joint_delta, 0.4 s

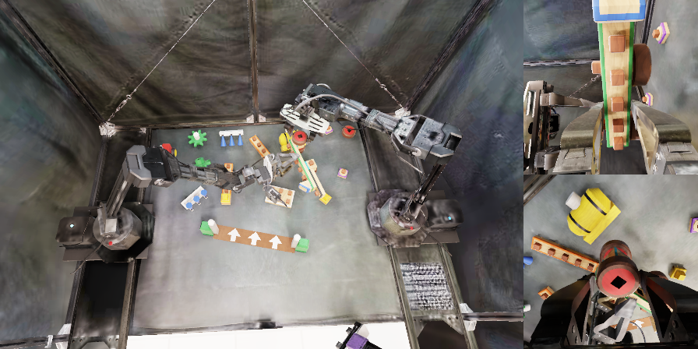R joints -38 11 -1 0 78 85, 254 -141 160, 0 2 -100, -53 -85 -2, 51. L joints 18 35 17 -2 -51 92, 193 -126 124, 31 -95 -4, -1 4 -100, 31. Camera -276 10 1033, 42 -2 -91, -5 -100 0

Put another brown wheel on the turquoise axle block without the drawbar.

R500501514501485499460 L501494495504484504469
